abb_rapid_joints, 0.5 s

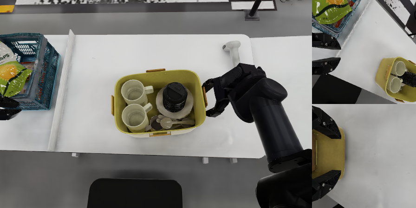R joints -28 -47 32 -65 -167 10 -76, 427 -359 67, -3 41 -91, -100 -8 0, 80. L joints -56 93 -69 -129 53 40 -31, 361 295 242, 24 -44 -87, -88 -47 0, 21. Camera 141 -202 845, 35 5 -94, -1 -100 -5
T_ROB_R: MoveAbsJ [-27.7,-47.3,31.5,-64.5,-167.5,10.3,-75.6], vmax, fine, tool0;
T_ROB_R: g_MoveTo 79.7;
T_ROB_L: MoveAbsJ [-55.8,93.3,-68.6,-128.6,52.7,39.7,-30.5], vmax, fine, tool0;
T_ROB_L: g_MoveTo 20.7;

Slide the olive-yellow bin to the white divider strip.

T_ROB_R: MoveAbsJ [-27.3,-43.7,30.0,-60.7,-164.8,12.0,-74.8], vmax, fine, tool0;
T_ROB_R: g_MoveTo 79.9;
T_ROB_L: g_MoveTo 20.5;
